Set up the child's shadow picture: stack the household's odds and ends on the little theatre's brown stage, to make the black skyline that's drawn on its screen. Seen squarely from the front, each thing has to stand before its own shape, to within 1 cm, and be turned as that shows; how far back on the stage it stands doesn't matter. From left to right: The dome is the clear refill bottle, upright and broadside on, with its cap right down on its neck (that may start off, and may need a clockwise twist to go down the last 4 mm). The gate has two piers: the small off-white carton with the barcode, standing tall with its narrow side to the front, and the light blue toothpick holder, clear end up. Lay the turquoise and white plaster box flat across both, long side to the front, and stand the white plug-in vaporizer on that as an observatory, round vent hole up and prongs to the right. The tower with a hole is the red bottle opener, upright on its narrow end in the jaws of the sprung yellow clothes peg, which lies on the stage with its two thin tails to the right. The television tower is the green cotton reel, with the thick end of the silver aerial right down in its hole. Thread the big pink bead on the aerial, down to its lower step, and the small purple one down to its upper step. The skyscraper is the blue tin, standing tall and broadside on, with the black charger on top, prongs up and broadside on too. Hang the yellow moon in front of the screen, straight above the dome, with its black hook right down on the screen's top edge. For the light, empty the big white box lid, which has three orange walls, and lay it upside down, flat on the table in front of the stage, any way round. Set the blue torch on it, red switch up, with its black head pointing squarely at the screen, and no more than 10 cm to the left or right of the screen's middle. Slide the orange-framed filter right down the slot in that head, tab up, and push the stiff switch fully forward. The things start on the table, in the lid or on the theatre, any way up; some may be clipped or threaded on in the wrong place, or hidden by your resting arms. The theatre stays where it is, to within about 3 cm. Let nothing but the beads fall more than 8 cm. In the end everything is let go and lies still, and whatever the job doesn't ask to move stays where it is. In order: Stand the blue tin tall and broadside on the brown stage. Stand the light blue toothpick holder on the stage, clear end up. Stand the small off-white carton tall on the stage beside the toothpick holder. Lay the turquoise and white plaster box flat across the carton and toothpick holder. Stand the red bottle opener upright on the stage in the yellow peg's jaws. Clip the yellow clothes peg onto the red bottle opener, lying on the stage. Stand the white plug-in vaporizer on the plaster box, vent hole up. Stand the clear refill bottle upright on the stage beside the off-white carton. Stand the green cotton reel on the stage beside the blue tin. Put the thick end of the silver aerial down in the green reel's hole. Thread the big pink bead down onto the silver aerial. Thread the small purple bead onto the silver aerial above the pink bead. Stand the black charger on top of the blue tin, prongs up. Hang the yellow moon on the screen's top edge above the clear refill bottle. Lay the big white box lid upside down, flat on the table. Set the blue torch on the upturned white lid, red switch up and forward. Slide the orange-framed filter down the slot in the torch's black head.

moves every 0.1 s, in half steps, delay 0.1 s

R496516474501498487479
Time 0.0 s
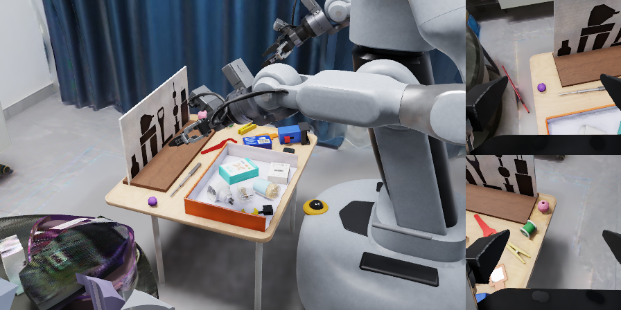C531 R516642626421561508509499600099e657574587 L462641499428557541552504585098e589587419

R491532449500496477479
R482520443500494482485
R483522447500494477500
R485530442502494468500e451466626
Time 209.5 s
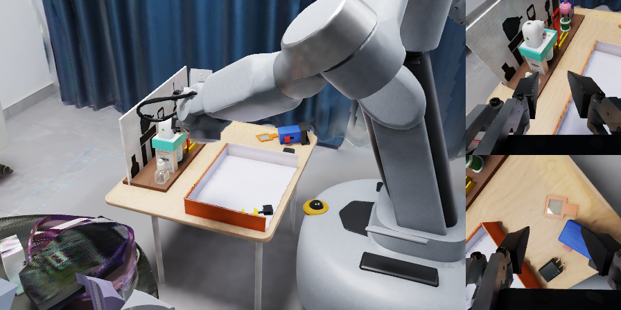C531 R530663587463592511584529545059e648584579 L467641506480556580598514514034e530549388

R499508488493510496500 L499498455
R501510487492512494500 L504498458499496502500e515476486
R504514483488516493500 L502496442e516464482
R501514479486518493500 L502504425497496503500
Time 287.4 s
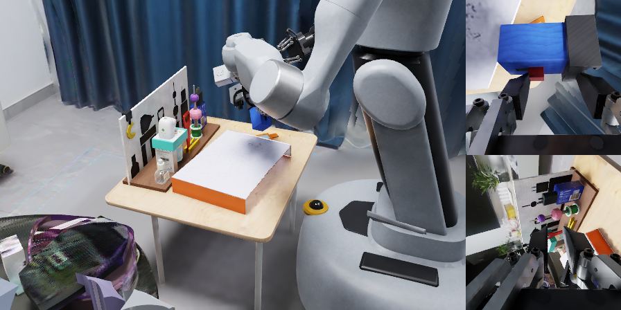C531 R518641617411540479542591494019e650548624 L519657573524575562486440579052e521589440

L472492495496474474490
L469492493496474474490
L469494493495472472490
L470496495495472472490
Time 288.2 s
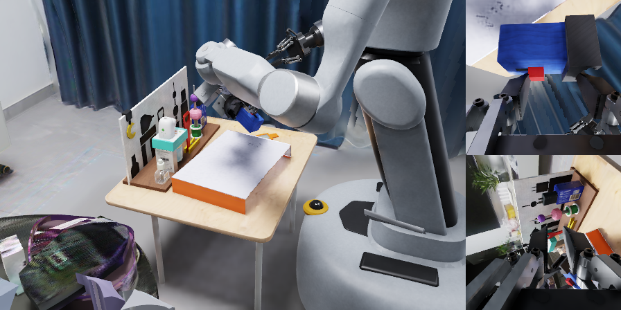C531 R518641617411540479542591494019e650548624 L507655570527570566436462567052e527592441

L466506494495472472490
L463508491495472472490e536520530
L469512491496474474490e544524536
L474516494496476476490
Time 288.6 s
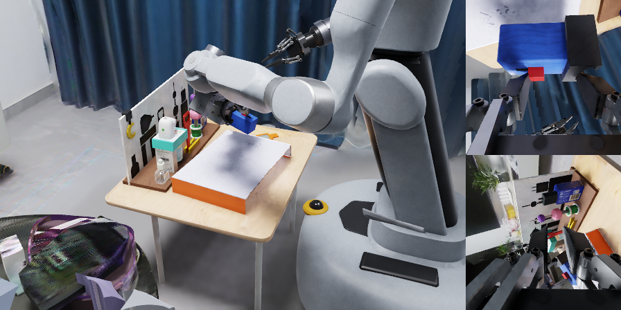C531 R518641617411540479542591494019e650548624 L500656568528567569418479553052e533596446

L478514495498482482490
L485512498499486488490e520510524
L492512500500490490490e525512527
L496514501500492490490
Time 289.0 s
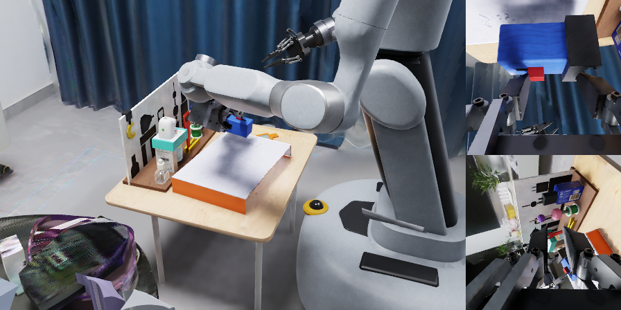C531 R518641617411540479542591494019e650548624 L496659567527565571410490543052e538598450

L491514498498490490490
L494512500498490490490
L494510501500492492490
L496506501500494494490e514506515
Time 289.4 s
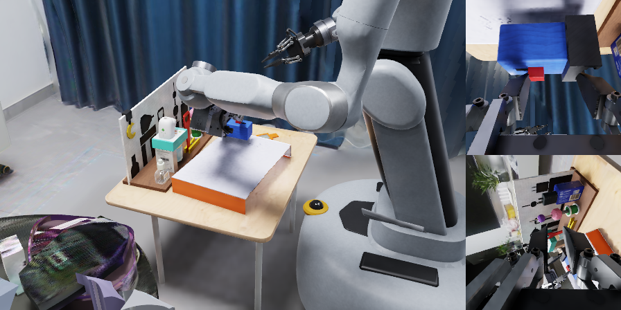C531 R518641617411540479542591494019e650548624 L495662567527565571407497538052e539599453

Le514504513
L501496504
hold
hold
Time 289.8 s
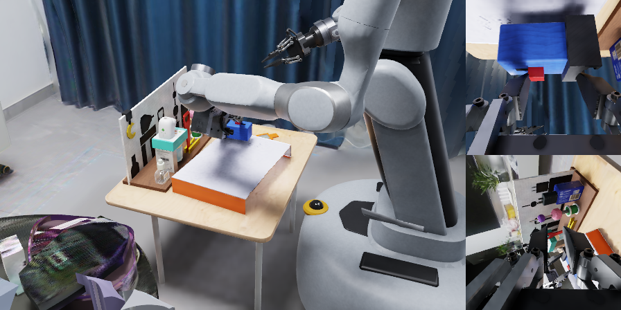C531 R518641617411540479542591494019e650548624 L495663567527564572407499536052e541600454

L498506500
L500512502500498502490
L498518500
L502512501
L500512500
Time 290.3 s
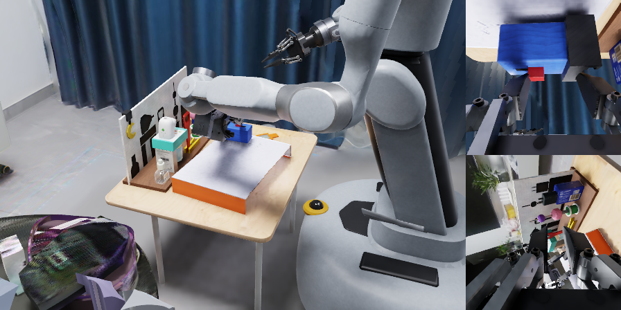C531 R518641617411540479542591494019e650548624 L495666567526564572406498535052e542600455

L498512500
L498510500
L499506502
L500504502
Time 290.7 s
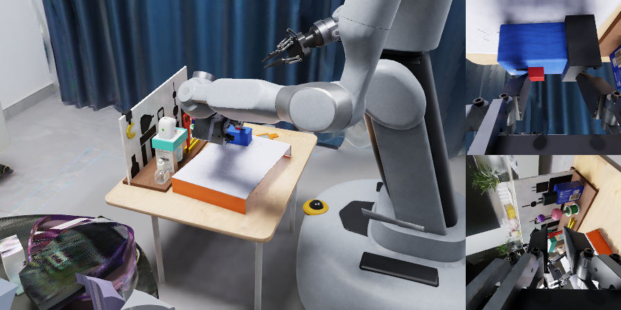C531 R518641617411540479542591494019e650548624 L495668567525564572406498535052e542600455

hold
L500502500498500500522
L500502500498500500522
L500500502500500500519
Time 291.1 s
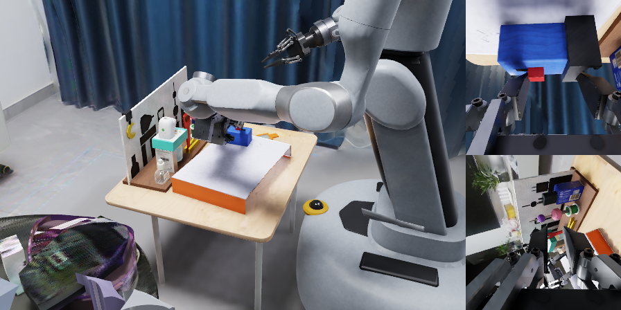C531 R518641617411540479542591494019e650548624 L495668567525565572406498535060e542600455

L500500502500500500506
hold
hold
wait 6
R509524487489510490519 L496482493
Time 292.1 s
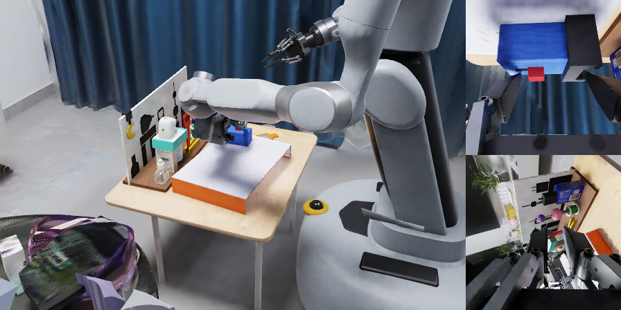C531 R518641617411540479542591494019e650548624 L495668567525565572406498535072e542600455

R518546475481520482519 L495464487
R522546464479520481512 L486456468501498504500
R516536467479518483500 L484456451500496506500
R509524479484514487500 L484466451499496504500
